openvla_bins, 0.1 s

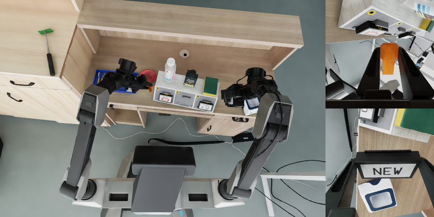R 328 -54 915, -29 9 95, -4 -100 9, 76. L -69 -115 958, 70 8 71, 66 -45 -60, 21. Camera 1018, 1 -33 -94

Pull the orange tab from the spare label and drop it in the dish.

140 127 132 125 138 125 85 127 125 131 136 124 131 0
